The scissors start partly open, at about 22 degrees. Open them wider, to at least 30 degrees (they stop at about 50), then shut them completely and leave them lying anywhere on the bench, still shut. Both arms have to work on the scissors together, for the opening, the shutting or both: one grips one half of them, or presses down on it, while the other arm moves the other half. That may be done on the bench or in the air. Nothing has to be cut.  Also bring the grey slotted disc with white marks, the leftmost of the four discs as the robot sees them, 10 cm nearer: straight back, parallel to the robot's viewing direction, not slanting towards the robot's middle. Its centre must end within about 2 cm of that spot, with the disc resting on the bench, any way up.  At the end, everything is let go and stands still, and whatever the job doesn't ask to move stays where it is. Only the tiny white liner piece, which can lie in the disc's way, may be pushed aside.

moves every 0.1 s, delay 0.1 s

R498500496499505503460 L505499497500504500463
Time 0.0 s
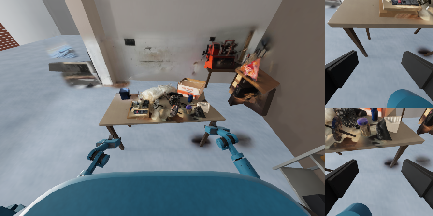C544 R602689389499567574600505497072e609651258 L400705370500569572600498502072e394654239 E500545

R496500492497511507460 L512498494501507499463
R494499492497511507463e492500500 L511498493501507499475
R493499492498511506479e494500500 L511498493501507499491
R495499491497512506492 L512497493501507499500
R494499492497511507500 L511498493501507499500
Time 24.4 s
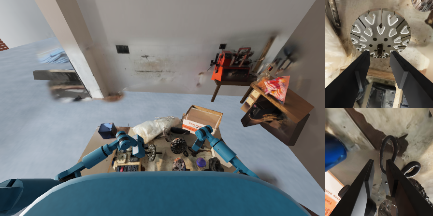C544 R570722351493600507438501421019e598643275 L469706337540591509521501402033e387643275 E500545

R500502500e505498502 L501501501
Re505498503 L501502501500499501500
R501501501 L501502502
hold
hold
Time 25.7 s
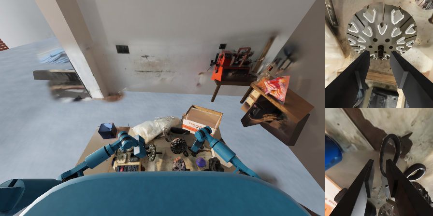C544 R569725352493600507438501421019e598642275 L470709337539592508521500402033e390644275 E500545

R499504500 L502505500
R498504500 L501505499500501500500
R499503500 L501503499
R499502500 L501502500
R500503500 L501503501
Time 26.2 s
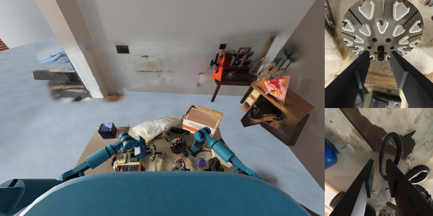C544 R569727352493600506438500422019e598642276 L471712337539592508520500402033e391644275 E500545

R500503500 L502503500
R500503500 L502502500
R500503500 L502502500
R500503500 L501502500
R500502500e505498502 L501502500
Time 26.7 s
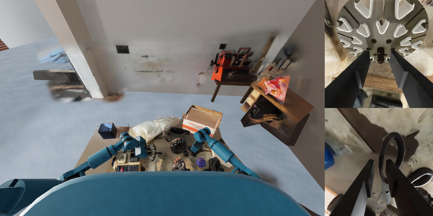C544 R569729352493600506438500422019e597642276 L472713337539592508520500402033e392644275 E500545

R500502500e505498502 L501502500
R502502500 L501502500
R500501500
R500502500 L501502500
R500502500 L501502500
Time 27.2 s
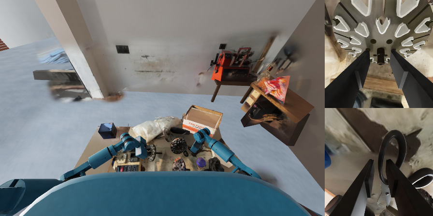C544 R568730352493600506438500421019e598641277 L472714337539592508520500402033e392644275 E500545

R500502500 L501502500
R500502500 L501502500
R500502500 L501502500
R500502500 L501502501
hold
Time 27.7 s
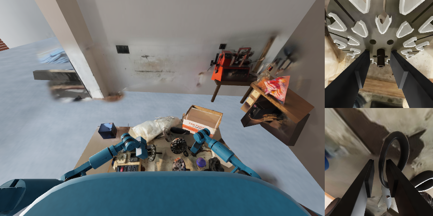C544 R569731352493600506438500422019e598641277 L473716337539592508520500402033e393644275 E500545

hold
hold
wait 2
R500500500500500501481 L500499500500500500467
R500500500500500501481 L500499500500500500467
R500499500500501500491 L500500500500500500480
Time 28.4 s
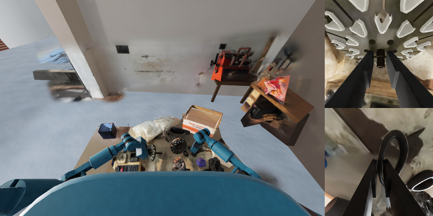C544 R568731352492600506438500421009e598641277 L473716337539592508520500402017e393644275 E500545

R500498499500500500491 L500500500500500501487
R500499500500500500491 L500499500500500500487
L500500500500500500487
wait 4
R501498499500498500491 L499495496
R502497498500497500491 L500490492
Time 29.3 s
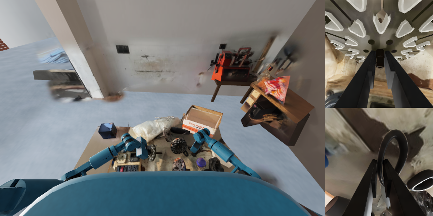C544 R568731352492599506439500421009e598641277 L473716337538592507520500402013e393644274 E500545

R503496498501496500491 L501488491
R502496498501497500491 L501490494
R504496499501497499491 L500494492
R506495501502497498491 L500495488
R506495501502497498491 L500495486
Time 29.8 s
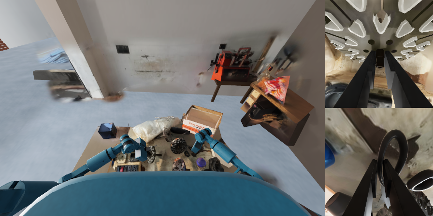C544 R570728351493599508443502418009e600642275 L472712332538592507520499402013e391646271 E500545

R505496501502497498491 L500496488
R506495502502498498491 L500497488e503506486
R507494502502498498491 L500498487e504507484
R507494503503499499491 L502498486
R506495503503499499491 L501498487
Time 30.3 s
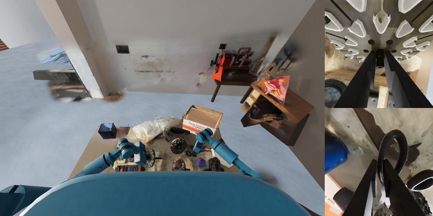C544 R573726352496599511447507416009e603643274 L472711324538592507519499402013e391648265 E500545

R504498501 L501499493
R503497501501500499491 L501499494
R504496502501500498491 L500499492
R504496503502500499491 L500500491
R503496503 L500500492e505504489
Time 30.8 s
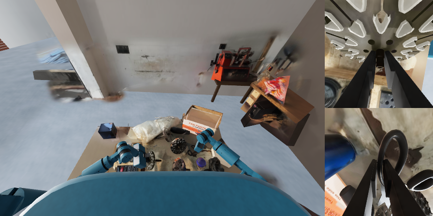C544 R575724353498599514448511416009e604643273 L472711320538592507519499402013e390650261 E500545

R504496502501500499491 L501499493e506504489
R503496502 L502499493
R502497501501500499491 L501499495
R502497501 L500500496
R502497501501501499491 L500501496
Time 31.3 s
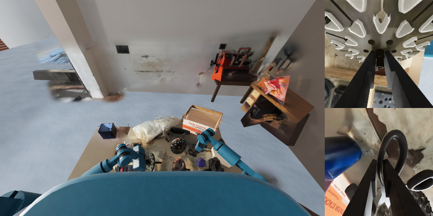C544 R576722354499599517448514416009e605643272 L472711316538592507519499402013e391651257 E500545

R502497501 L501501496
R501498501 L501500496
R501498501 L501500497
R501498501 L500500498e505502493
R501498501501500500491 L500500498e506502493
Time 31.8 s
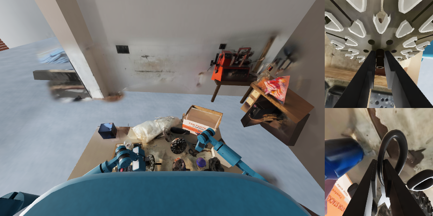C544 R577721354500599517447515416009e606643272 L472712314538592507519499402013e391651255 E500545

R501498501 L502500497
R501498500 L501500498
R501498501 L501499499
R501498501501500499491 L501499498
L500500498
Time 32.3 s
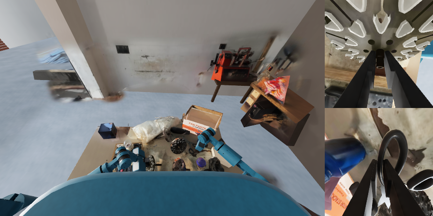C544 R578720355500598519447516417009e606643272 L472713313538592507519499402013e392652253 E500545

R501498501 L500500498
L501500498
R501498500
R501498501 L501499499
R501498501501501500491 L501499498
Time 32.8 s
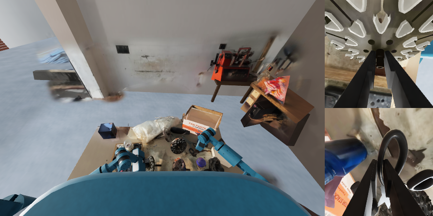C544 R578720355501598519447517417009e606644271 L472713312538592507519499402013e392652252 E500545

L501500498
L500500500
hold
Le504501497
Le504501497
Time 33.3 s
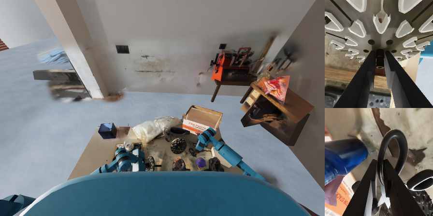C544 R578719355501598520447517417009e607644271 L472713311538592507519499402013e392653251 E500545

L501498500
hold
hold
hold
L501501500
L501503500
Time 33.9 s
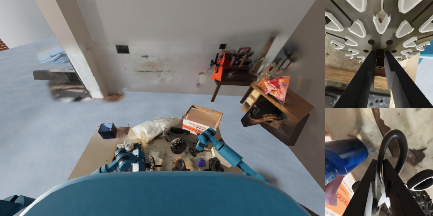C544 R578719356501598520447517417009e607644271 L472713311538592507519499402013e393653250 E500545

L500503500
L500503500
L500502500
L500502500
L500502500
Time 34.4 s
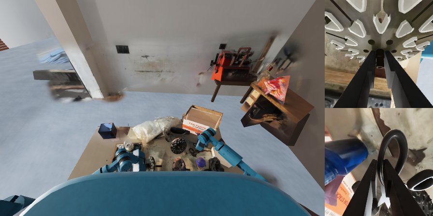C544 R578719356501598520447517417009e607644271 L472715311538592507519499402013e393653250 E500545

L500502499
L500502500
hold
L500501500
L500502500
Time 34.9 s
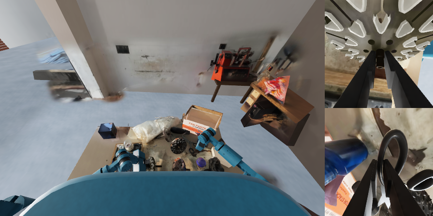C544 R578719356501598520447517417009e607644271 L472716311538592507519500402013e393653250 E500545

L500502500
L500502500
L500502500
hold
hold
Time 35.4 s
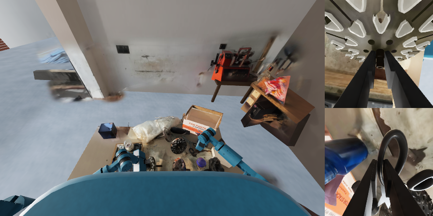C544 R578719356501598520447517417009e607644271 L473716312539592507519500402013e393653250 E500545

hold
hold
L499501499500500500521
L499501499500500500521
L499501499500500500515
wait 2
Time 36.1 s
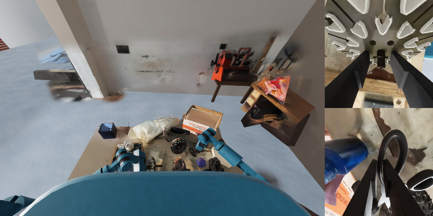C544 R578719356501598520447517417009e607644271 L473716312539592508519500402033e393653250 E500545

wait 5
R501497501 L499493500500500498522
R502495501500501499491 L497488500500500497522
R502494501 L496486499501500496511
R501494502501501500491 L497486499501500496500
R501494502 L496487498501500497500
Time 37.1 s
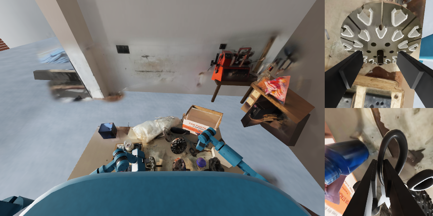C544 R579718355502598520446518418009e607644271 L473711312544590508519500402055e390653249 E500545

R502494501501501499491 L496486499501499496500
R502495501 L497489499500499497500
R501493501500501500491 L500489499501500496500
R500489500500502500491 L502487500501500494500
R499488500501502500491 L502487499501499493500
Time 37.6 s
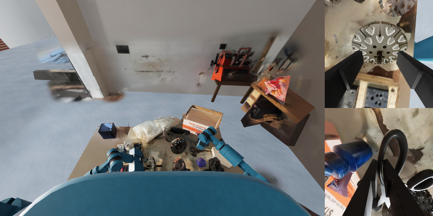C544 R580714356503598521444519419009e607644271 L472705311550586510520500402055e386653246 E500545

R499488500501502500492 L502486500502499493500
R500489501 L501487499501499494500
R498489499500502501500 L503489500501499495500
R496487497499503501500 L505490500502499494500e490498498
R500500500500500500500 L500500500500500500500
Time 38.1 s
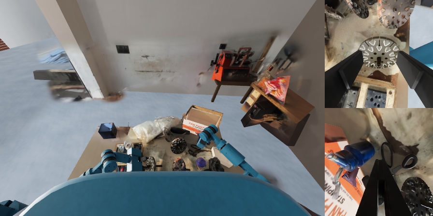C544 R580708355504598521441519422000e607643272 L474698312560579514522500402055e383652243 E500545

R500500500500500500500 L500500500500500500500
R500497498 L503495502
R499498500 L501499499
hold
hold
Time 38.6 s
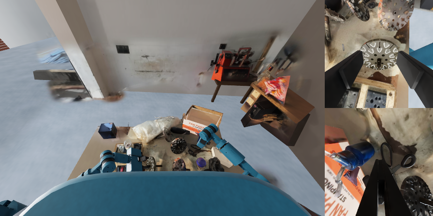C544 R580707355504598520440519422000e607643272 L474697311561578514522501402055e380652243 E500545

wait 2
R499499500499499499519 L503494500501500496516
R498498501497497498519 L506488500502499492516
R498498503497497498512 L506487500502499491507
R498497503497497498500 L506488499502499491500
R498498501498498499500 L503493500501499495500
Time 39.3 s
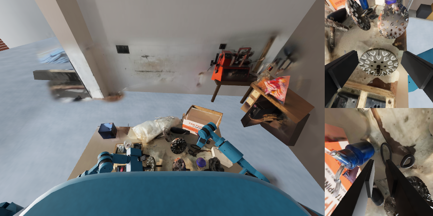C544 R579707356506598517443517420018e606642275 L477693312570570517523501403071e379652240 E500545

R498498502498498499500 L504494500500499495500e492498500
R499498502497497498500 L508490501501499492500e490497499
R498497503497496498500 L509490500502500492500
R498498502497497498500 L510490501502500492500
R499498501 L506494500501499495500
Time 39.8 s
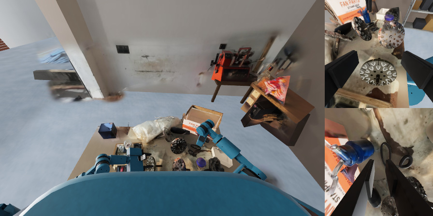C544 R578706357508599513447515416018e604640279 L481687312578559520524501403071e375651238 E500545

R499498501498498499500 L506496501501499495500
R498498502498497498500 L510494501502500492500e495498501
R498497502498497498500 L512493501502500492500e494498503
R498498502497497498500 L512494502501500493500
R499498502497497498500 L510495501501500494500
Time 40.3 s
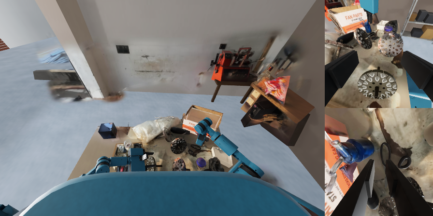C544 R578705357510599509451513414018e602638283 L486684313585548522525500403071e374651237 E500545

R498498502498497499500 L510496502501499494500
R499498501498498499500 L512496502501500493500
R499498501498498498500 L513496502501500493500
R498498502498497498500 L513496503502500494500
R498498502497497499500 L514496502502500494500
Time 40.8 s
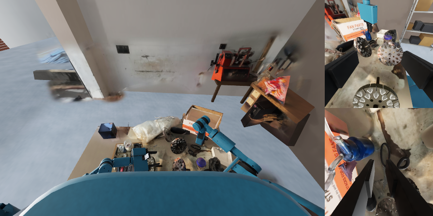C544 R577705358512599506455511411018e600635286 L492682314590536524525500403071e374650239 E500545

R499498501498498499500 L511497502501500495500
R499498501498499499500 L511498502500500495500e498498511
R499498501498498498500 L513498503501500495500e499498513
R499497502498498498500 L513499503501500495500
R499498502498498499500 L513499503501500495500
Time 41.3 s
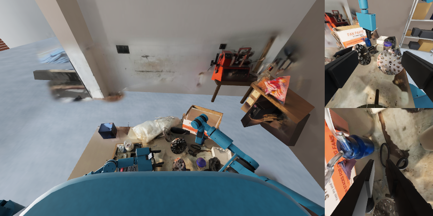C544 R576704359514599503459508409018e598633289 L499680315593526524525500403071e375650244 E500545

R499498502498498499500 L514499503501500495500
R499498501498498499500 L514498504501500495500
R499498501499498499500 L513498504501500495500
L507499503500500497500
R499499500499499499500 L506499502500499497500
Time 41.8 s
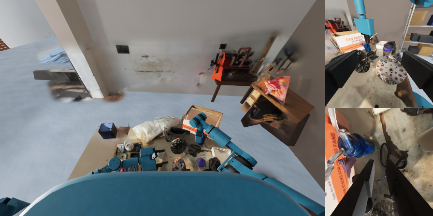C544 R576704359516599500461507408018e596631292 L505680316595518524525500403071e380651247 E500545

L509500502501500497500
R499499501498499499500 L510500502500500497500
Re500494507 L508499503500500497500
R499498501499498499500 L507499502500500497500
R501498501 L507499502
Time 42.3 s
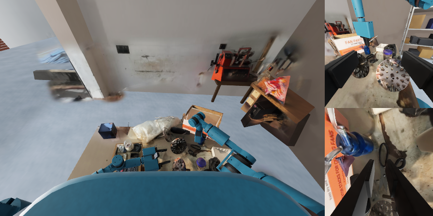C544 R575704359517599498463505407018e595630293 L509680318596512524525500403071e386653246 E500545

L507500502501500498500
R500499500499499499500 L506500502
L505500502500499498500
L504500501
L504500501
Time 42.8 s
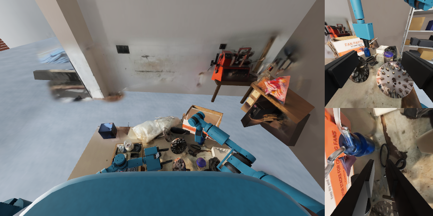C544 R575703360518598498464505407018e595629294 L512680319596509525525500403071e391653245 E500545

R500499501499499499500 L504499501500500499500
L503499501
L503500501500500499500
L503500501
R500500500e503495505 L503500501500500499500
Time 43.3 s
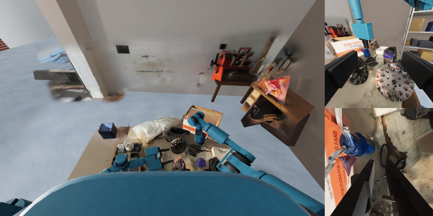C544 R575703360519598498465504406018e595628295 L514680319597508525525500403071e394654244 E500545

Re503495505 L502500500
R501499501499499499500 L502499501500500499500
L502499501
L502500501
L503500500500500499500
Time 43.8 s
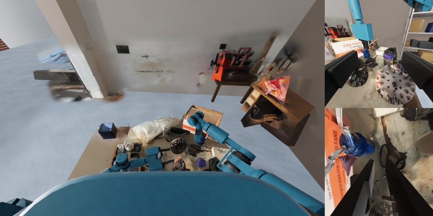C544 R575703360519598497466504406018e595627296 L515680319597506525525500403071e396654244 E500545

L503500500e508500497
R500499500 L502500501
L502499501500500499500
L502499501
hold
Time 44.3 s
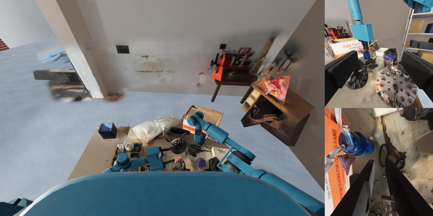C544 R575703360519598497466503406018e595627296 L516680320597505525525500403071e399654244 E500545

hold
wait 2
R500503500e498501502 Le500503499
R500506501e498504502 Le498506499
R500507500e499507502 Le496509500
R499506500e500510502 Le493511501
